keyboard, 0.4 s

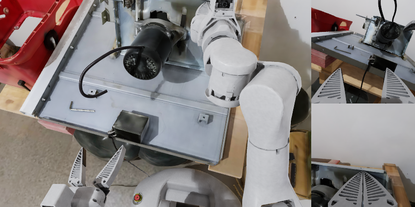R 97 476 515, 2 41 91, 100 7 -5, 0. L -207 643 171, 16 33 93, 96 -29 -6, 119. Camera 827, -8 90 44, 100 9 0

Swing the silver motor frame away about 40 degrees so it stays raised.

R> a1 w2 L> x1
